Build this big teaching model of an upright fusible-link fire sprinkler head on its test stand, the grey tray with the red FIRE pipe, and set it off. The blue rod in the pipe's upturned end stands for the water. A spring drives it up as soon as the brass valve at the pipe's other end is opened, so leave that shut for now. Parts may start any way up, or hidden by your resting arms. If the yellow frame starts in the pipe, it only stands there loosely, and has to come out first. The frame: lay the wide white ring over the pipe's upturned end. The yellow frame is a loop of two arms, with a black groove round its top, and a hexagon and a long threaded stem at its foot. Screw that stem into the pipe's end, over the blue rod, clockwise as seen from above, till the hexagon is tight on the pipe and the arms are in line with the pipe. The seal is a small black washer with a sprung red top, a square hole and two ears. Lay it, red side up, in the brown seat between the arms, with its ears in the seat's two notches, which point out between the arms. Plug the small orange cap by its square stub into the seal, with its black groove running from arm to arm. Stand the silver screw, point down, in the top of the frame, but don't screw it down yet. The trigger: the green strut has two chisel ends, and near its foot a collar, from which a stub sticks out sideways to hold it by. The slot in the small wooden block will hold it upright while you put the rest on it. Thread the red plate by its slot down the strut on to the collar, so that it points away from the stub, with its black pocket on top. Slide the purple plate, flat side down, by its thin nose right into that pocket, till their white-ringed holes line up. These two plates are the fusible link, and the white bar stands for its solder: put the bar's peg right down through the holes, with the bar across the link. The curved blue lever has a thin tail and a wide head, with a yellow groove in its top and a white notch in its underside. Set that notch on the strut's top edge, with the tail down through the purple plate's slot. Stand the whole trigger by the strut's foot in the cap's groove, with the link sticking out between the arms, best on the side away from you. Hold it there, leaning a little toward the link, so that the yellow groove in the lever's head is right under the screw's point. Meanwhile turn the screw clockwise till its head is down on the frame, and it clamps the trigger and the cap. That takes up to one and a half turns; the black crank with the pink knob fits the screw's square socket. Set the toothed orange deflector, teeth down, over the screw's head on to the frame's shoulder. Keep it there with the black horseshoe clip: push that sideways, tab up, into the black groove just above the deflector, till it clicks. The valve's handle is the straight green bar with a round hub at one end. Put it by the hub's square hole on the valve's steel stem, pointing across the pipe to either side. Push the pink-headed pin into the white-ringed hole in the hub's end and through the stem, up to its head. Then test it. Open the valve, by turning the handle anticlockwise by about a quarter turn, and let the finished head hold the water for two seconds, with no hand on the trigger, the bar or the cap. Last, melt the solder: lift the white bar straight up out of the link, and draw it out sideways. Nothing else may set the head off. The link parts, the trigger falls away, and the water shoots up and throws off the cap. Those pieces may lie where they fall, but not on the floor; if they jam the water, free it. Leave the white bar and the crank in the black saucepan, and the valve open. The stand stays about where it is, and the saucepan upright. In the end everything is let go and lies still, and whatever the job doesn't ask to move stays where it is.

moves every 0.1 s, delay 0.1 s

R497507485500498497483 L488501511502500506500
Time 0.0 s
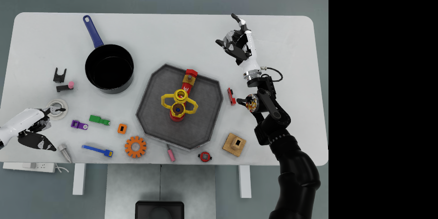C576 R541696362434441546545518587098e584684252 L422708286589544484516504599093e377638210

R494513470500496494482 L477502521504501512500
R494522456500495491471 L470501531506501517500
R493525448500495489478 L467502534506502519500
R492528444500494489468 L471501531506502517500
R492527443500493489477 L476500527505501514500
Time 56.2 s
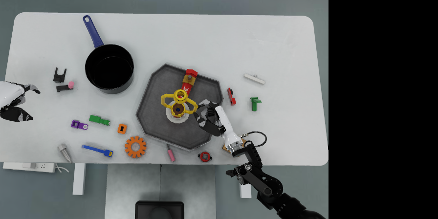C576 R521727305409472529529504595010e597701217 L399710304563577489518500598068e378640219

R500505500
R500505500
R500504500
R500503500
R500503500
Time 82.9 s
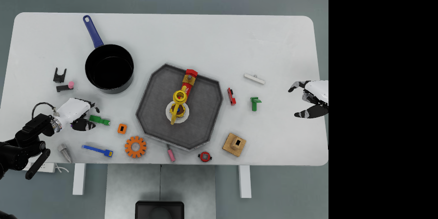C576 R594711308430570488483500599066e614649221 L437753304568571483524500597043e387660242

L503513498
L502509498
L502504499
L502502500
hold
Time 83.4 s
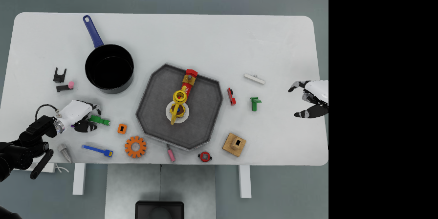C576 R594710308430570488483500599066e614649221 L437758303568571483524501597043e388664243

hold
L502499499
L502499499
L501500500501500500460
L500500500501500500460
L501500499500501500484
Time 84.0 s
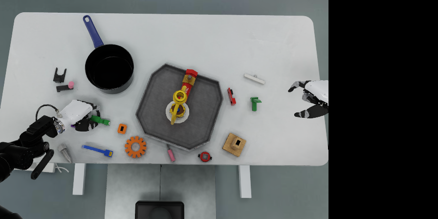C576 R594711308430570488483500599066e614649221 L437758304569571484524500597020e388664243

L501500499499501500484
L501500499500500500484
hold
hold
hold
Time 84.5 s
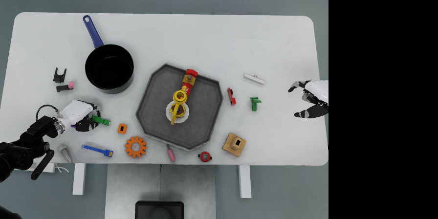C576 R594711308430570488483500599066e614649221 L437758303569571483524500597020e388663243

hold
L500490500
L500480500
L499473502
L499473503
L499483503
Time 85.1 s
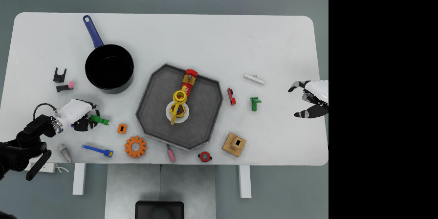C576 R594711308430570488483500599066e614649221 L438751302569571483524500597020e387659241

L499493503
L499498501
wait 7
R486493498498500502494 L511488499504503499490
R473486496496500504494 L522475497507505498490
R459476494494499507491 L531461498511506498490
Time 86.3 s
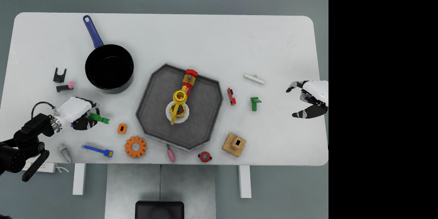C576 R589708307428568486483502599065e614649221 L442744302568571483528495596020e385655240

R452473493492499508493 L535452499513507498490
R448471493493499508491 L538447499514508497490
R447471493493499507494 L538447500515508496490
R447471492492498507492 L538448500515507496490
R447471492492497508494 L538449499514507497490
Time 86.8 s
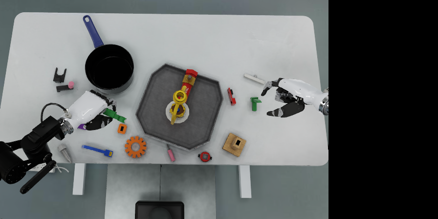C576 R566696303420556478483514598048e613646222 L458722301569572490539475588020e384648237

R447472493493498508495 L539448498514508497490
R447472493493498507500 L539448498514508497490
R446471493493498508500 L540448497515508497490
R446472493493498508500 L541449496515509497490
R450475493493498507500 L541449496514509497490
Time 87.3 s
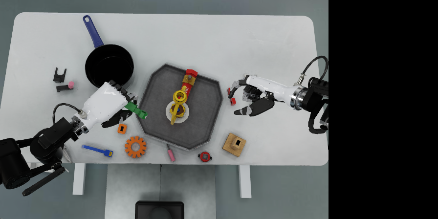C576 R539682298413539470479526594041e610644230 L478697300570571499549453573020e386643239

R453476493494498506500 L541449496514509497490
R462480494495498505500e486481514 L539451496513509497490
R468483494496498504500e487479510 L537454496513508498490
R474483498 L531462497511506498490
R474485498 L527468496509506498490
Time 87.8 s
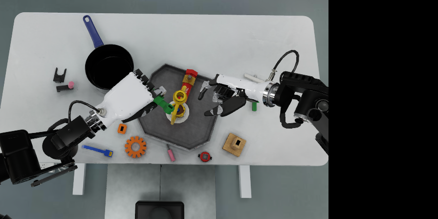C576 R518671295411527465475534591041e603637238 L497672299573568505556435551020e392637244

R485493498 L520476498507505499490
R494497497e495488498 L517479498506504499490
Re497489496 L510488499503502499490
R500498499 L505495499
R499498499 L502498500
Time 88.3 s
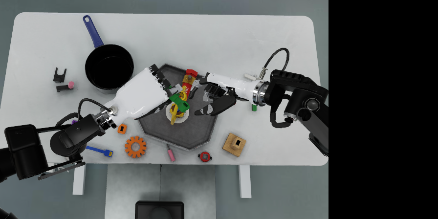C576 R515669294411528465474534591041e600633239 L504665299574567506558431543020e396635247

L501498500
L501498500
L501498500
L501498500
L501498500
L501498500
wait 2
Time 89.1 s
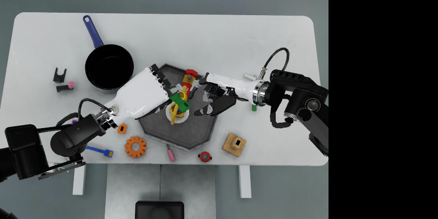C576 R515669294411528464474534590040e600633239 L504664299574567507558431543020e396635247

hold
R494497498500500501500
R488494496500499502500
R488494497
R490496499e493486499
R492496499e492483498
R492494500
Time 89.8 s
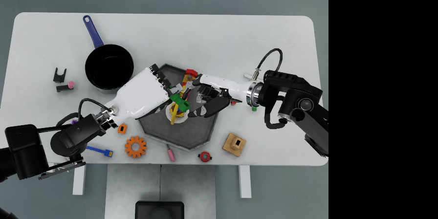C576 R510667293411525463473534590040e598631240 L504664299574566507558431543020e396635247

R494496500
hold
hold
hold
R500500500500501500463
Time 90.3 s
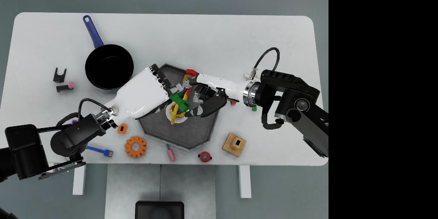C576 R509666293411526463473533590040e597628240 L504664299574566507558431543020e396635247

R500500500500501500463
R500499499500500500481
R500499499500499500481
R500499499500499500481
hold
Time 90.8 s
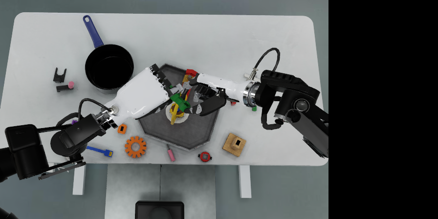C576 R509666293411526464473534590024e597628240 L504664299575566506558431543020e396635247

hold
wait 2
L500501500500500500517
L500501500500500500517
L499500500500500500513
L500500500
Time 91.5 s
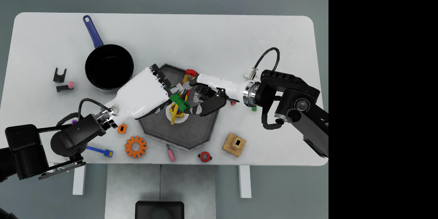C576 R509666292411526463473534590024e597628240 L504664299575566507558431543027e396635247

hold
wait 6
L498497496
L497493493
L494487489
L492483486
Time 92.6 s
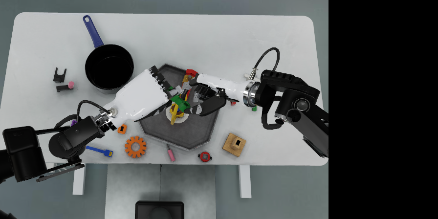C576 R509666293411526463473534590024e597628240 L503662296574567506558431543027e395634245

L491481485
L491479485
L494486491
L497494498
hold
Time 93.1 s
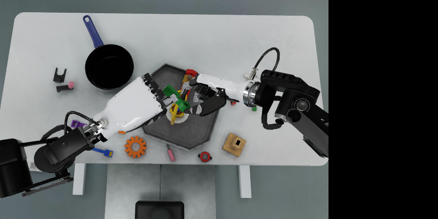C576 R509666293411526463473534590024e596628240 L501656290574566506558431543027e391632239

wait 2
R503509512504498496490 L485507502497498501500
R506518524508496491490 L472515505494495501500
R508531532509495488490 L457523509490492502500
R508539536511494486490e479500521 L450527510488491503500
R508545535511494486490e479503521 L445527512488490503500
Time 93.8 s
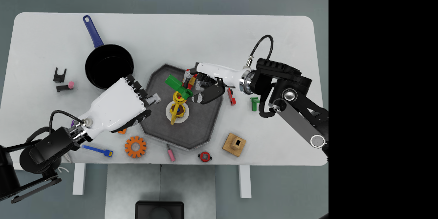C576 R512677306419545464471523593024e591630246 L486664292572569504556438555027e384634230

R507545534511494486490 L445528512488490503500
R507548533510495487490 L444528513489489502500
R507550531509495488490 L444528512489489502500
R506552530509495488490 L444529511488489503500
R506553529509495489490 L445528511488489503500
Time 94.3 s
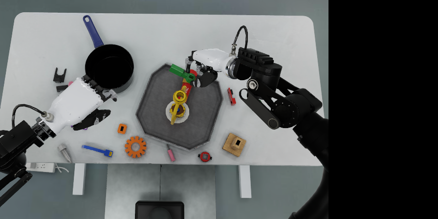C576 R516699324435570470466509594024e581636256 L459678296568573500548454575027e378637216

R505553526508495490490 L446528511488490503500
R506553525507496490490 L445529510488490503500
R504547520506497491490 L446529510488490502500
R503542516505497492490 L446529510488490502500
R501535511503497495490 L446530510488490503500
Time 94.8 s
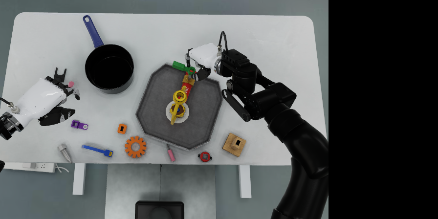C576 R518720336448582477460501592024e572647263 L435691300566575496537472588027e377638210

R501531507502498497490 L447530509488491503500
R501529503 L452528508488492503500
R500530499 L454527508489492503500
R500520498 L463523507491493502500
R500509498 L469520505492495502500
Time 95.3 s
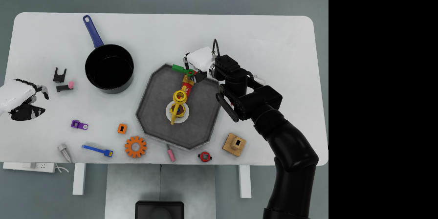C576 R518735339452585478458500591024e567656265 L407705304563577491522493597027e377639215

L478516503494497501500
L481514503495497501500
L491509501496498501500
L498504500
hold
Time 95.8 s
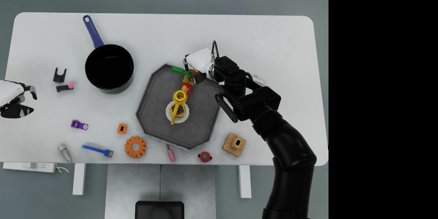C576 R518735339452585478458500591024e567657265 L399710305563577489518500598027e378639219

hold
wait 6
R501503499499501500490
R501506499498501501490
R500505499
R499505499
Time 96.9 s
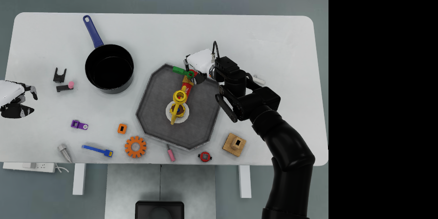C576 R519737339451584477459501591024e566658265 L400710305563577488518500598027e378639219

R500500500
R500500500
R500499499
hold
hold
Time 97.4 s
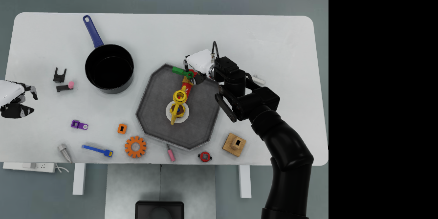C576 R518737339452584477459501591024e566658265 L400710305563577488518500598027e378639219

hold
hold
hold
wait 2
R500499501
R500497501499501501490
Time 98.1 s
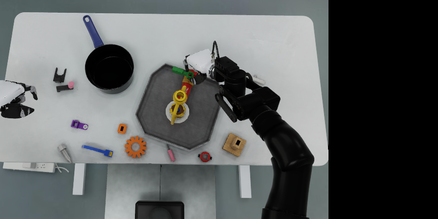C576 R519737339451584477459501591024e566658265 L400710305563577488518500598027e378639219

R500497501
hold
hold
hold
R500502501
R500505501
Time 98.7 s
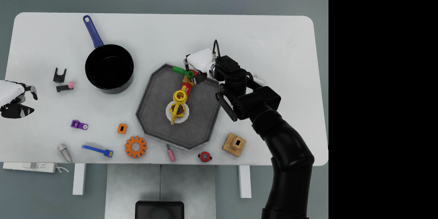C576 R519736339450584477460502592024e566658265 L400710305563577488518500598027e378639219

R499509499
R498509498
R500500500
R500500500500500500490
hold
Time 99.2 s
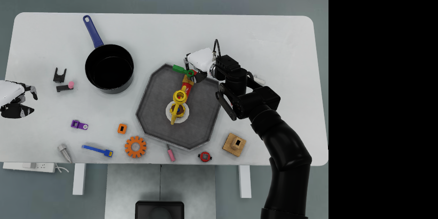C576 R519736340450583477460501592024e566659265 L400710305563577488518500598027e378639219

hold
R500501498
R500503495
R501504496
R502504498
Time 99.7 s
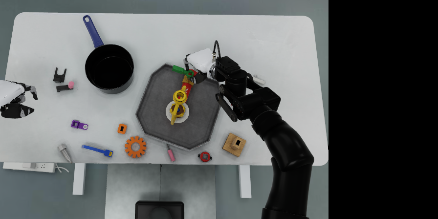C576 R519737340449583478460500592024e567659265 L400710305563577488518500598028e378639219

R502503498
R503503497
R502502496
R501502496
R499502497
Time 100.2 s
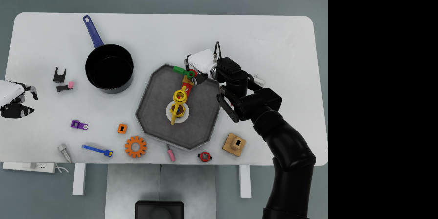C576 R519737338449583478460501592024e567659265 L400710305563577488518500598028e378639219

R499502499
R499503500
R498504500
R498506500
R498506501
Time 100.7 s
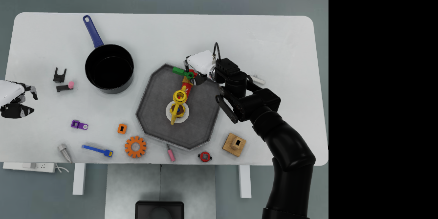C576 R519738338449583478461500592024e567659265 L400710305563577488518500598028e378639219

R498506501
R499503502
R500501502
R501500502
R501499501
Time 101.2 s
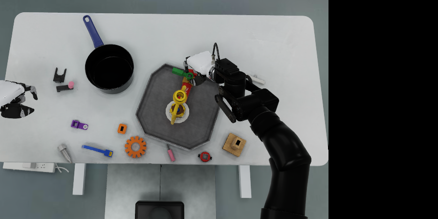C576 R519740339449583477460501592024e566660265 L400710305563577488518500598028e378639219

R501499500
hold
R501501500
R500503500
R500505500
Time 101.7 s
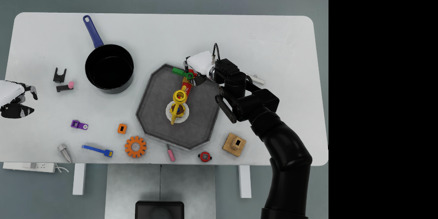C576 R519739339449583478460501592024e566660265 L400710305563577488518500598028e378639219

R500500500
R500500500
hold
hold
hold
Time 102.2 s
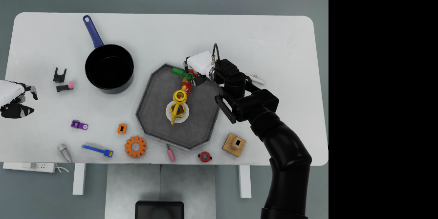C576 R519740339450583478460501592024e566661265 L400710305563577488518500598028e378639219

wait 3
R500503500
R500506500
R500508500
R500508500
R500500500
R500500500
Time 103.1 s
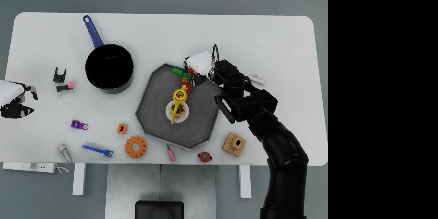C576 R518742339449583478460500592024e565662265 L400710305563577488518500598028e378639219

hold
hold
hold
R500500500501500503490
R500500499501500505490
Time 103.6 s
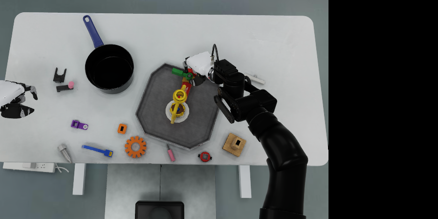C576 R518741339449583478460500592024e566662265 L400710305563577488518500598028e378639219

R501500499503500505490
R501501499506500503490
R500502499505501498490
R500502499503501494490
R500500499500500492490
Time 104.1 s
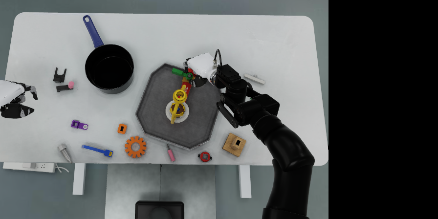C576 R518742339448584485461492592024e568662265 L400710305563577488518500598028e378639219

R500499499498500492490
R500499499495500494490
R499501500493499496490
R499503500492499500490
R499503500492500502490
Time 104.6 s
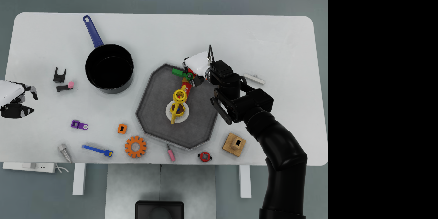C576 R518742339455586476460504591024e564661266 L400710305563577488518500598028e378639219

R500502500494501505490
R500501500497501507490
R500501499500501508490
R501501499502501508490
R501500499505500506490
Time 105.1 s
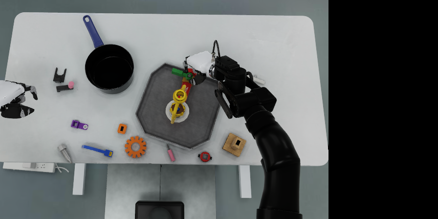C576 R518742339446580473460503591024e563664265 L400710305563577488518500598028e378639219

R500500499506501504490
R500499499506501499490
R500499499505500496490
R500499499500499495490
R500501499496500495490
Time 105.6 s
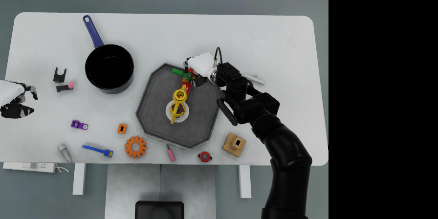C576 R518742339446582481460496592024e567663265 L400710305563577488518500598028e378639219

R499501499497500497490
R499502499
hold
R500501499
R500500500
